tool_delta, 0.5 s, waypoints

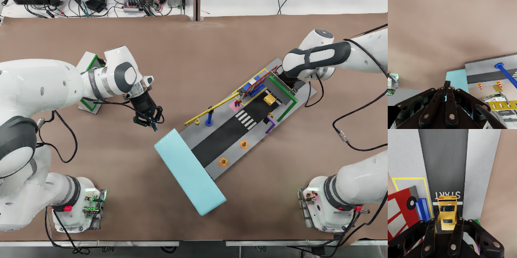R 384 987 532, -21 96 -18, 64 0 -76, 43. L -171 909 334, 26 82 -50, 90 -2 43, 0. Camera 1045, -1 94 34, 100 1 0

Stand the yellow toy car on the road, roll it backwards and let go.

R501494508501499501460 L500500500500500500501
